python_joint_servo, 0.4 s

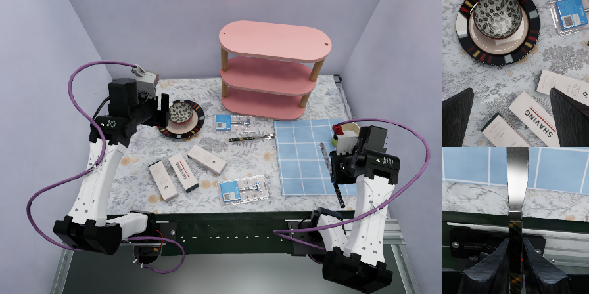R joints -18 49 62 -81 -10 -22, 131 -332 187, 42 3 -91, 9 -100 1, 11. L joints -9 68 81 -47 6 3, 321 237 299, 80 -23 -56, -27 -96 1, 70. Camera -185 18 943, 50 2 -87, 0 -100 -2
right.servo_j([-0.321, 0.855, 1.083, -1.408, -0.167, -0.385])
right.gripper.move(0.011)
left.servo_j([-0.161, 1.192, 1.419, -0.826, 0.101, 0.054])
left.gripper.move(0.070)

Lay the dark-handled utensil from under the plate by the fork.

right.servo_j([0.220, 1.139, 1.120, -1.205, -0.268, -0.601])
right.gripper.move(0.000)
left.servo_j([-0.165, 1.181, 1.417, -0.826, 0.085, 0.055])
